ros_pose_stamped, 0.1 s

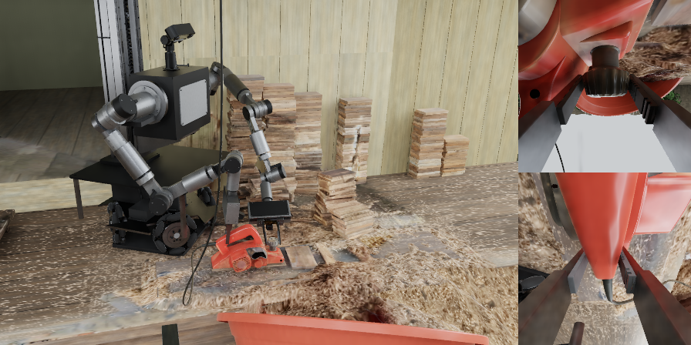R 303 -199 133, -10 -5 -99, 47 -88 -1, 29. L 449 -112 102, 39 -79 -48, 90 43 2, 44. Camera 942 -1615 951, -32 88 -34, 94 34 0
right_pose: {position: {x: 0.3033, y: -0.1993, z: 0.1327}, orientation: {x: 0.968, y: 0.244, z: -0.056, w: 0.012}}
right_gripper: {position: 0.0290}
left_pose: {position: {x: 0.4489, y: -0.1125, z: 0.1024}, orientation: {x: 0.462, y: 0.726, z: -0.265, w: 0.435}}
left_gripper: {position: 0.0438}

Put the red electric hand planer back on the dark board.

right_pose: {position: {x: 0.3014, y: -0.2002, z: 0.1210}, orientation: {x: 0.968, y: 0.244, z: -0.058, w: 0.012}}
right_gripper: {position: 0.0000}
left_pose: {position: {x: 0.4480, y: -0.1133, z: 0.0915}, orientation: {x: 0.458, y: 0.727, z: -0.271, w: 0.434}}
left_gripper: {position: 0.0000}
